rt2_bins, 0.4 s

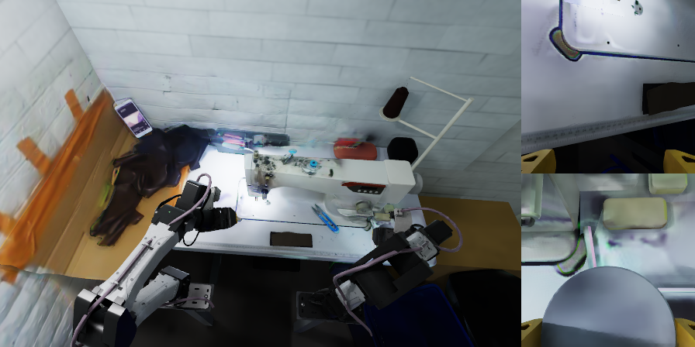R 237 -442 72, 57 2 -82, 1 -100 -2, 66. L 208 115 147, 35 -48 -81, 2 -86 52, 59. Camera -148 -4 962, 56 2 -83, 7 -100 3

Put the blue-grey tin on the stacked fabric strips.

0 121 211 128 128 128 168 94 128 128 128 128 128 128 91
